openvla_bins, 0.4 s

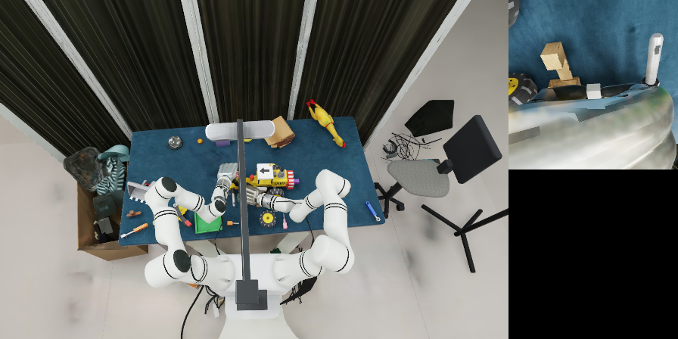R -25 116 1397, 3 12 99, -99 -14 4, 15, tips -5 93 116, -20 109 146, -18 82 83, -33 77 73, -53 77 67. L -68 44 1388, 50 35 79, -9 -89 45, 45, tips -4 86 143, 13 126 161, 19 77 104, 39 77 99, 54 76 80. Camera 1356, 0 -45 -89

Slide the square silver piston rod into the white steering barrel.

127 128 129 129 129 128 61 128 128 129 128 129 128 128 128 128 128 128 128 128 128 128 129 128 127 128 129 128 0 128 128 128 128 128 128 128 128 128 128 128 128 128 128 128
